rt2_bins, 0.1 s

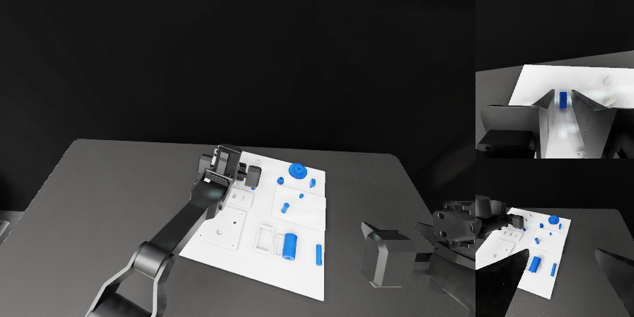R 348 -250 273, 76 1 -65, 1 -100 -1, 86. L 653 -10 30, 82 -21 -54, -25 -97 -1, 22. Camera 234 16 581, 62 -6 -78, -2 -100 6

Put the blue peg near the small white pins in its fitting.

0 128 128 128 128 128 128 0 128 128 128 128 128 128 186
